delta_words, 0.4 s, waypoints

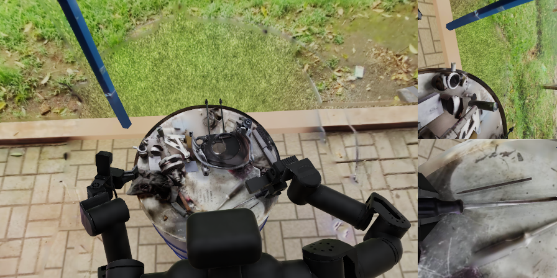R 201 1211 393, -17 98 -6, -40 -1 92, 23. L -338 1110 474, 16 57 81, 98 0 -19, 107. Camera 1245, -2 89 46, 100 2 0

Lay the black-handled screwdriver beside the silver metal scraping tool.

R right 1 down 10 tipaway 0 close 23
